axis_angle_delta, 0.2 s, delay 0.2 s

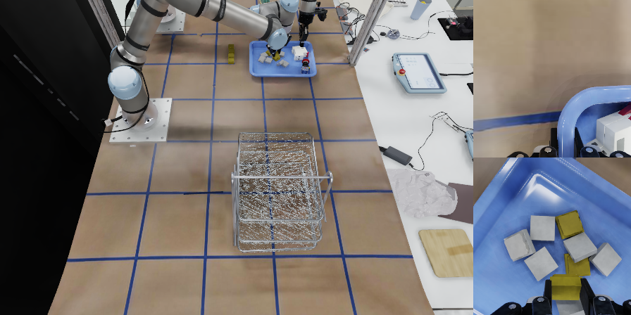R 624 -2 68, -4 22 -97, 84 53 9, 30. L 775 122 20, -1 -26 -96, -2 -96 26, 16. Camera 430 -1127 988, 0 49 -87, 100 0 -1

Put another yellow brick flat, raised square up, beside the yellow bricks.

right position: 0.0 0.0 0.6; rotation: 0.93 0.08 -0.35 1.1; gripper: 1.8
left position: 0.0 0.0 0.0; gripper: 0.0
